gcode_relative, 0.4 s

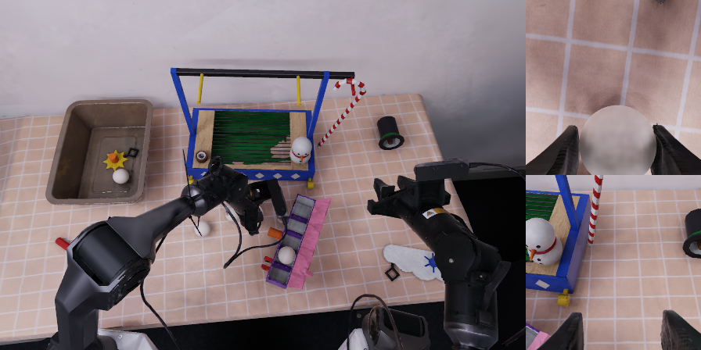R 250 -306 263, 77 6 -63, 6 -100 -2, 39. L 290 -46 39, 3 -23 -97, -98 -17 1, 39. Camera 4 -29 856, 43 -5 -90, -8 -100 2

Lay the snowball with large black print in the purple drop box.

T1 G91 G1 X0.0 Y0.0 Z0.0 A0.0 B0.0 C0.0 S40.2
T2 G91 G1 X-53.7 Y-14.7 Z70.6 A-2.2 B-0.1 C-7.4 S33.9
